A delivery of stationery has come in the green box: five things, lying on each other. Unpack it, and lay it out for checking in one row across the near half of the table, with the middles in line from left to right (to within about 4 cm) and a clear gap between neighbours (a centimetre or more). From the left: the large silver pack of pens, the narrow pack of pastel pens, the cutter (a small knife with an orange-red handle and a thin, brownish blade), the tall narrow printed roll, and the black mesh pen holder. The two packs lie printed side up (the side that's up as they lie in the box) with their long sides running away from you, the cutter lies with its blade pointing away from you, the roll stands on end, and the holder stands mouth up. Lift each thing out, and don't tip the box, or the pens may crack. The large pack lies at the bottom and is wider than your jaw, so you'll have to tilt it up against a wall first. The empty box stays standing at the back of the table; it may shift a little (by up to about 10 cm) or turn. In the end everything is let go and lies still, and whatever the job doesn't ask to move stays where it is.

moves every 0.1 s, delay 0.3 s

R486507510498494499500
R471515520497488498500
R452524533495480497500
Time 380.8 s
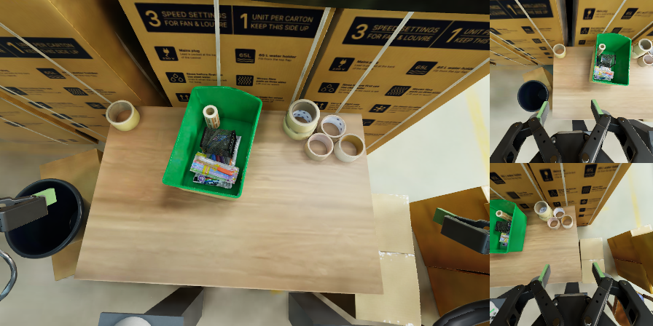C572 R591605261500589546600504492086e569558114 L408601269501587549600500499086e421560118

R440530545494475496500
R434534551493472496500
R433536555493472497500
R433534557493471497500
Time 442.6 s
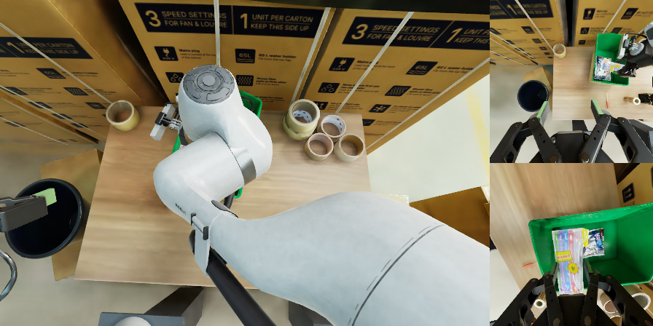C572 R473654304484599504530501595056e550546212 L408601269501587549600500499086e421560118

R491496483500514499490
R482491466499528498490
R473487449499539497490
R480487451500533496490
R484484446501536496490
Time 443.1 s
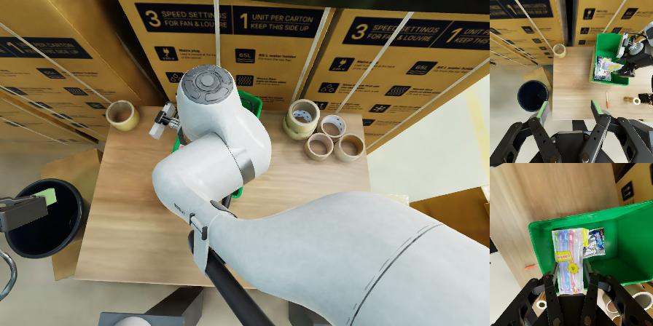C572 R470654302484599504541503591056e549545210 L408601269501587549600500499086e421560118

R496487460502529496490
R496488456502535496490
R500491464502529496490
R495492455502535496490
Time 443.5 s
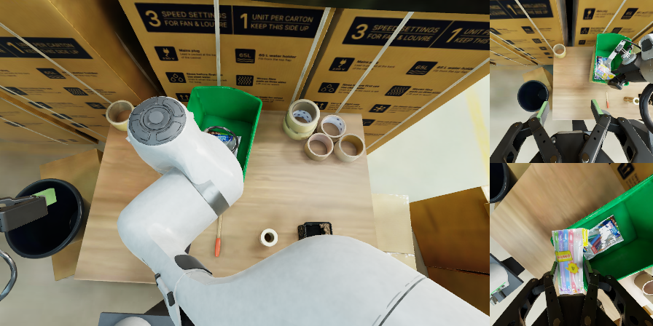C572 R460651288487599507568504573056e547543205 L408601269501587549600500499086e421560118

R499493462502529496490
R495508454503534496490
R492522448503539496490
R498523458503531496490
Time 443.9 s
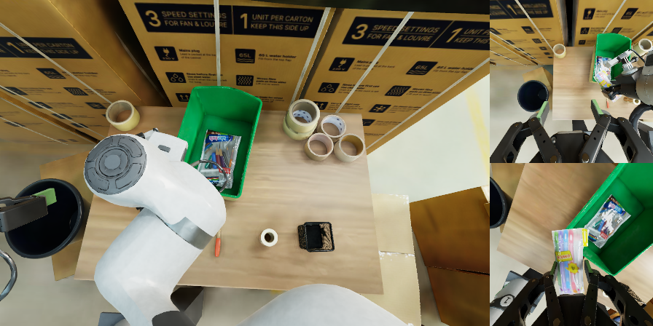C572 R454648275491599511590504544056e546541199 L408601269501587549600500499086e421560118

R499541466503523497490
R500558477503518498490
R501576484503514498490
R500588487503511498490
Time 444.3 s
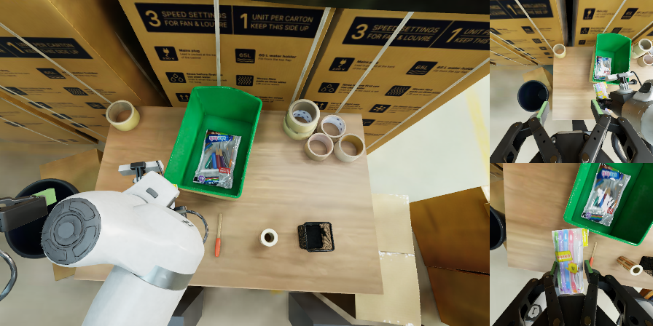C572 R449654261497599513599501513056e543542197 L408601269501587549600500499086e421560118

R500584490503508498490
R500576493503505499490
R501562497503503499490
R503551500503501499490
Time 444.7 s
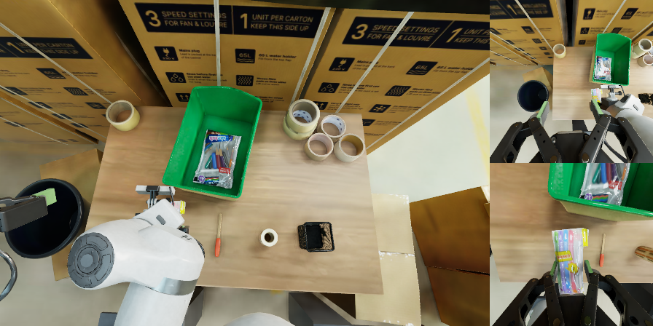C572 R448677256500599515600501499056e536547201 L408601269501587549600500499086e421560118

R503536503503500499490
R502526504503500499490
R502514505503499498490
R502506505503499498490
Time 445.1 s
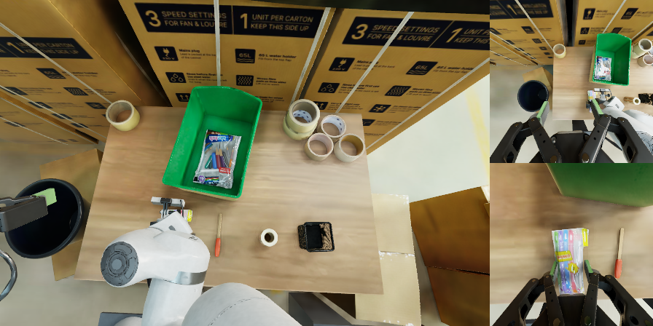C572 R448695253500599514600501495056e528554206 L408601269501587549600500499086e421560118

R502501505503499498490
R503501504503499498490
R504501504503499498490
R504501503503499498490
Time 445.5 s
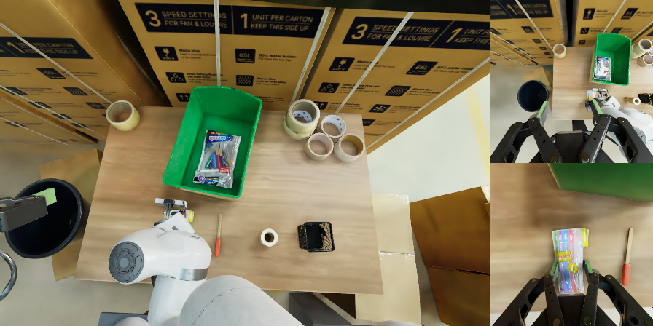C572 R448698254500599514600501495056e525556207 L408601269501587549600500499086e421560118

R503501502502499498490
R502501501
hold
hold
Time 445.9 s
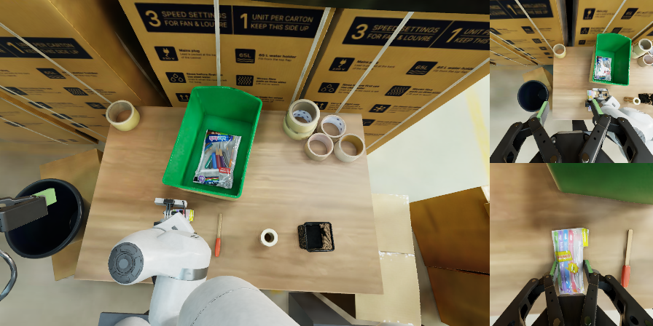C572 R448699254501599516600500495056e525556207 L408601269501587549600500499086e421560118

hold
hold
hold
hold
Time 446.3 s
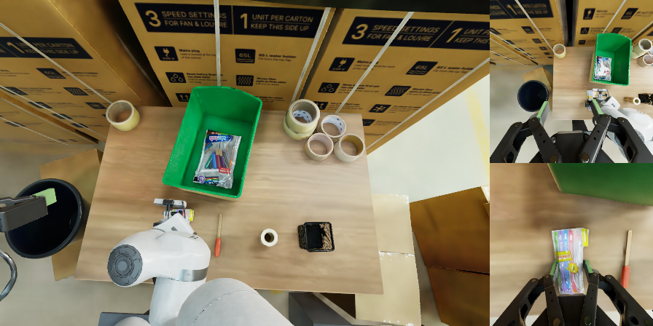C572 R448699255501599517600500496056e525556206 L408601269501587549600500499086e422560119

hold
R501500499500500500527 L514510510496494498500
R501500499500500500526 L527519521492487495500
R501500499500500500527 L544531535487479493500
R501500500500500500519 L555539547483473492500
R500485499500500500510 L560543556482470492500
R500470498 L560546561481468492500
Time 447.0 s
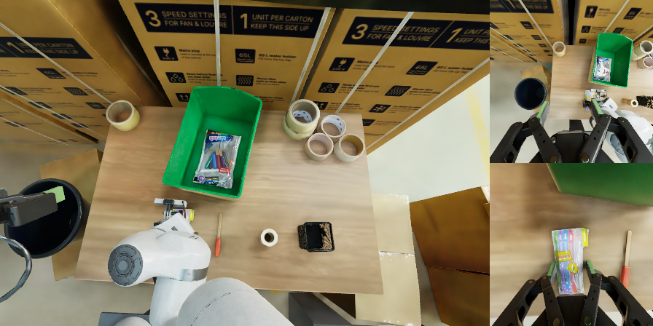C572 R449699255501599517600500496068e525556206 L412603270500589546600497505086e423557122

R501450498 L559546564481466493500
R502434496 L559546565481465494500
R521429496 L560546564482465495500
R541431496496499501500 L560545562482465496500
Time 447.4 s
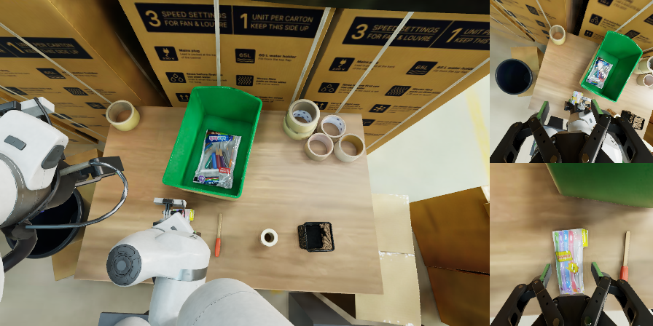C572 R448695256501598518600499495083e527554205 L432617284494596529592495538086e428541147

R566446498495498501500 L558544561482465499500
R582459498495498501500 L558544562482465500500
R590468497495498501500 L558544563483464502500
R591471495495498501500 L558545564483464503500
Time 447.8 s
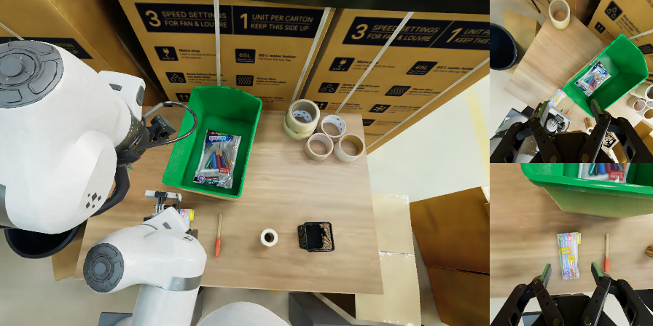C572 R451678258501598518600500494083e535547200 L448629297491599513577498564086e430534175

R589471494495498501500 L557546563484465505500
R587471495496498502500 L557546561485466507500
R587471495496498502500 L548540554487471507500
R587471496496498502500 L538533548490476507500
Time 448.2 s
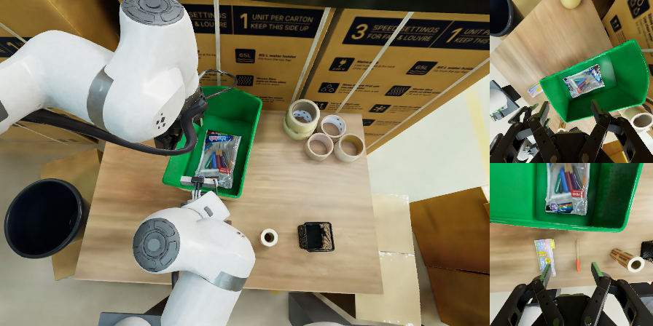C572 R478669262502599514600499494083e551538192 L467642313488599491547514587086e427542214

R586471496496498502500 L521520536494484505500
R584471496497498502500 L507509526497490504500
R582472496497498503500 L498499518499494503500
R581473495497498503500 L493494513500496503500
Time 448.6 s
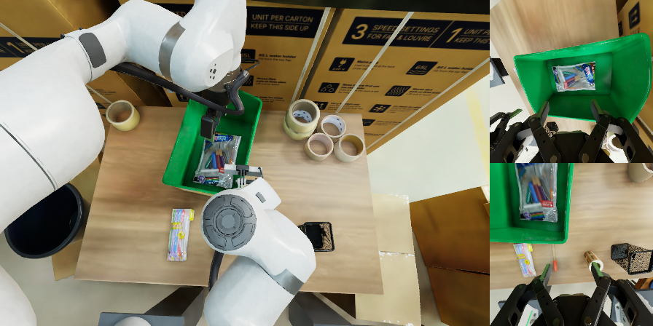C572 R500662266503599511600498494083e563534184 L480652324487596477526526593086e430557237

R580474496496497503500 L492494510501498503500
R579474496496497503500 L492496508501498502500
R578474498497497503500 L494499505
R578475499497497503500 L496501503
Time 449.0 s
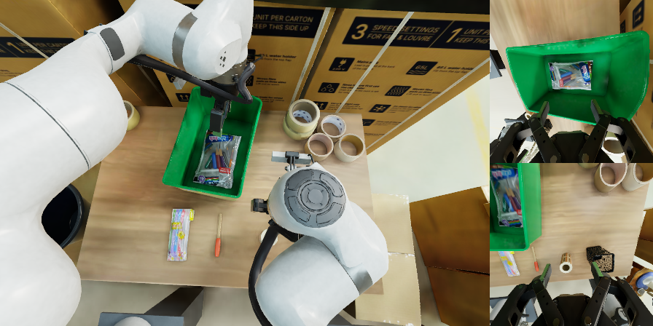C572 R528654270503600507600497493083e575533173 L482654328487596474520528594086e433565243

R578476500498497502500 L498502501
R578475501498497502500
R574475503498497502500
R571475505498497501500
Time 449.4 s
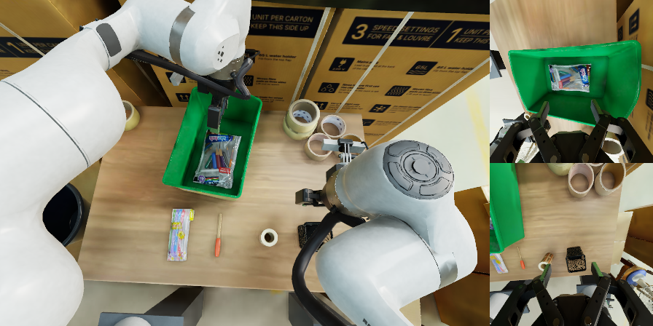C572 R553647272501600503600499493083e582534165 L481653329486596474519528594086e433565244

R559479505498497501500
R548482504498497500500
R528488503498496500500
R514493502499496500500
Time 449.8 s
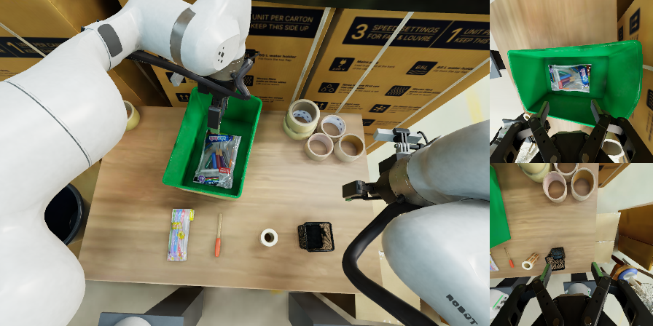C572 R575640274500600501600500493083e585534161 L481654329486596474519528594086e433565244

R505497501499496500500
R502499500499497500500
R502500500499497500500
R502499501
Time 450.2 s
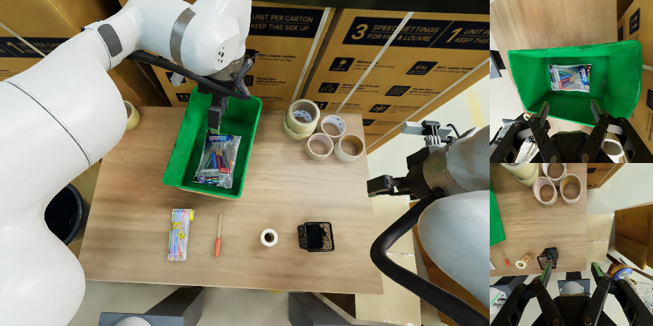C572 R582638275500600500600500493083e585535160 L481654329486596474519528594086e433565244

R502499501
hold
hold
hold
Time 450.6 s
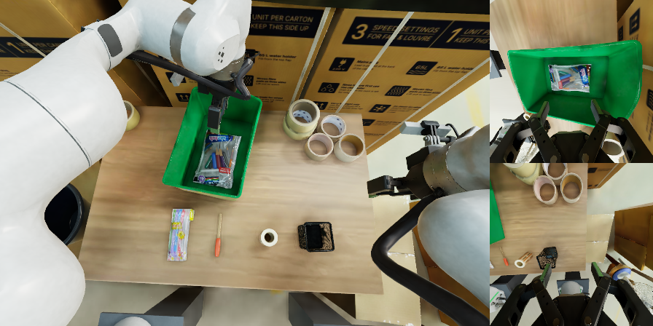C572 R582638275500600500600500495083e585535161 L481654329486596474519528594086e433565244

R498500500
R497500500
R497500500
R498500500
